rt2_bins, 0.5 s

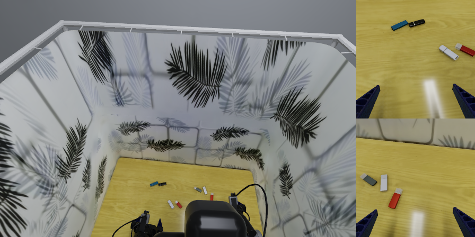R 346 -217 114, 82 13 -56, 14 -99 -2, 103. L 243 220 102, 80 -12 -58, -15 -99 0, 103. Camera -49 74 1251, 68 1 -73, 3 -100 2

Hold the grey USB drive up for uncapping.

0 139 142 121 120 170 154 180 139 120 128 126 108 105 166
